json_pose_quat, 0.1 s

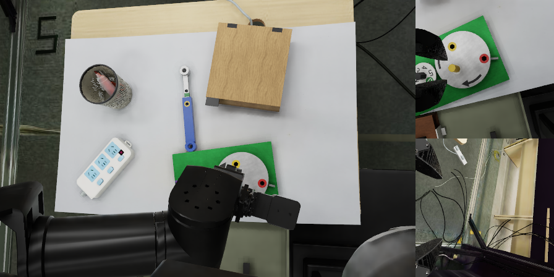R 486 -335 195, 79 22 -57, 27 -96 0, 92. L 115 289 112, 0 0 -100, -97 26 0, 31. Camera 147 216 865, 10 17 -98, 3 -99 -17
{"right": {"position": [0.486, -0.335, 0.195], "rotation": [0.064, -0.878, -0.121, -0.459], "gripper": 0.092}, "left": {"position": [0.115, 0.289, 0.112], "rotation": [0.001, 0.609, -0.793, 0.001], "gripper": 0.031}}

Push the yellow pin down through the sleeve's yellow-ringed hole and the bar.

{"left": {"position": [0.120, 0.288, 0.096], "rotation": [-0.001, 0.609, -0.793, 0.002], "gripper": 0.032}}
